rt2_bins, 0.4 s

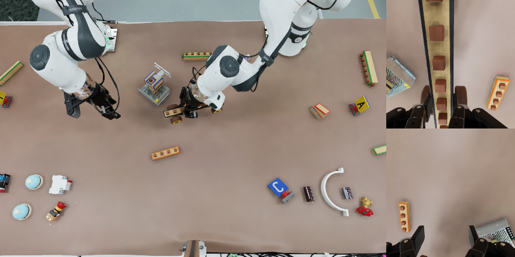R 467 -294 201, -1 26 -97, -91 -39 -10, 68. L 442 -33 145, 0 -47 -88, 95 29 -15, 31. Camera 861 37 1038, -35 -2 -94, -1 100 -2

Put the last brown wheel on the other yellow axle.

0 128 128 128 128 128 128 60 128 119 99 143 115 89 255
